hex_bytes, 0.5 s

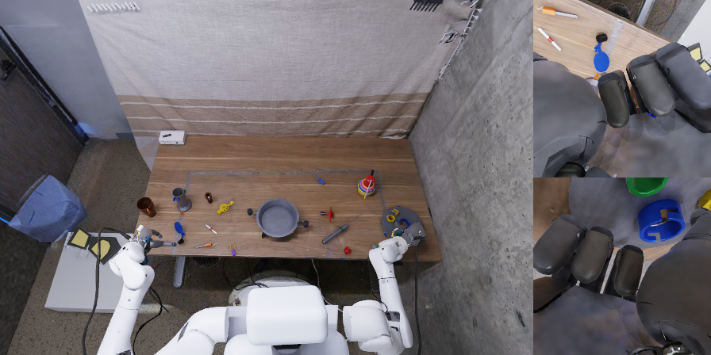R 639 1360 586, 3 86 50, -100 0 6, 74, tips -59 -123 234, -61 -210 235, -22 -142 136, 2 -144 130, 17 -149 127. L -421 1167 431, 46 88 -10, -77 45 46, 91, tips -85 118 213, -88 225 213, -40 150 120, -16 154 117, 1 158 112. Camera 1402, -1 84 54, 100 2 0

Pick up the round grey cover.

7F88038D3800800800B5A8407667FC8548B4803800800800800800800800800800800800800800800800042800800800800800800800800800800800800800800800
